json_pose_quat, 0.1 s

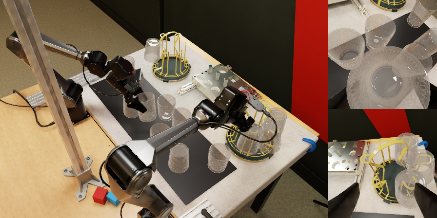R 383 -251 240, 78 9 -61, 1 -99 -13, 79. L 195 55 150, 41 -56 -72, -59 -76 26, 74. Camera -220 -611 969, 41 54 -74, 79 -61 0
{"right": {"position": [0.383, -0.251, 0.240], "rotation": [0.063, -0.898, 0.024, -0.435], "gripper": 0.079}, "left": {"position": [0.195, 0.055, 0.150], "rotation": [0.230, 0.891, -0.255, 0.296], "gripper": 0.074}}

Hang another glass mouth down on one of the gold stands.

{"right": {"position": [0.357, -0.180, 0.258], "rotation": [0.230, -0.844, 0.124, -0.469], "gripper": 0.090}, "left": {"position": [0.204, 0.059, 0.211], "rotation": [0.378, 0.867, -0.087, 0.313], "gripper": 0.034}}
